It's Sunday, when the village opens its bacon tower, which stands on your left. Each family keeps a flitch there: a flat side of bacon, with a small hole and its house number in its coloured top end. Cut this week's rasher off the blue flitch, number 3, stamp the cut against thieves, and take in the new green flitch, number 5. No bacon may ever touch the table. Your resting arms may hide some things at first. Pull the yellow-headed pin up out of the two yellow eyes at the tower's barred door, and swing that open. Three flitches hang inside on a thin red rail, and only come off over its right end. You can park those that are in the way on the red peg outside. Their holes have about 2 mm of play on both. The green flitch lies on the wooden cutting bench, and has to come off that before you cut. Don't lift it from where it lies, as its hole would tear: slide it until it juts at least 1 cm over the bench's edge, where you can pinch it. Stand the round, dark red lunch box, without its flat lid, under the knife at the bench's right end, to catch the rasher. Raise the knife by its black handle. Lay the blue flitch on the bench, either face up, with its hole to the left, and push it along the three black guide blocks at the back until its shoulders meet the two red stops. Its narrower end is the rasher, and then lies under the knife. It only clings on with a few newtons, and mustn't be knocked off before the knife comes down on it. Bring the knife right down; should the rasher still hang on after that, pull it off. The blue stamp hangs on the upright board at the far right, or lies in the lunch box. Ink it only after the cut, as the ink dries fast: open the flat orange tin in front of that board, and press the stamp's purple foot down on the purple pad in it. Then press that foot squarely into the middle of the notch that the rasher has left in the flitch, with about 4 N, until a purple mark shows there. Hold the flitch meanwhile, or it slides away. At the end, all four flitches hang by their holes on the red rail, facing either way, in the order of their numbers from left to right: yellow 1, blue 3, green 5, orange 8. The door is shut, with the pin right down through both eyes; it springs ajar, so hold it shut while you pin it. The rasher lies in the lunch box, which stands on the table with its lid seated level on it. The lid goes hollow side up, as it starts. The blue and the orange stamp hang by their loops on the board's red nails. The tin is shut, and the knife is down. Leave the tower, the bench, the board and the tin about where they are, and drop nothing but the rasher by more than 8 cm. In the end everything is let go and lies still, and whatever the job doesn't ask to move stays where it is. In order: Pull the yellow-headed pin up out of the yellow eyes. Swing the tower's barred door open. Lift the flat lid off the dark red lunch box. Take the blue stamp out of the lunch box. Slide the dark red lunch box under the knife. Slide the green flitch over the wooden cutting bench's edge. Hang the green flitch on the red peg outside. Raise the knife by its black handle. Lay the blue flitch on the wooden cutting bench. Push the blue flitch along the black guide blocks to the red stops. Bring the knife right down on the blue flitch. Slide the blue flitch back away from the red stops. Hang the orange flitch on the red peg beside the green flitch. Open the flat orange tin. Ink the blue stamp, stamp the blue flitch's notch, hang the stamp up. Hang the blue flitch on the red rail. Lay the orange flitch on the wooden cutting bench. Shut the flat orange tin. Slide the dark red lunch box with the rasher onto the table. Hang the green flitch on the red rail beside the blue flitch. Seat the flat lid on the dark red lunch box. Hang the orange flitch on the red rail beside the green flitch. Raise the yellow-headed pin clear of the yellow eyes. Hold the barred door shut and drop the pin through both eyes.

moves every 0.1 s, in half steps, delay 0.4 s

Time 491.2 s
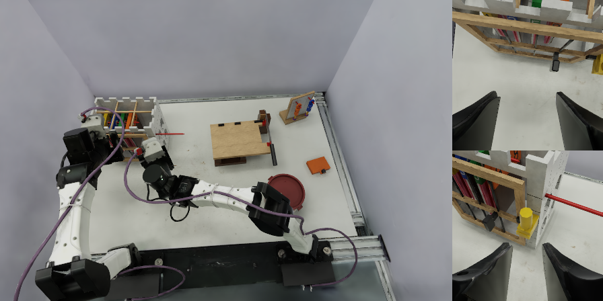C561 R432699355455515588589503545031 L402691357487561578598498518060

done
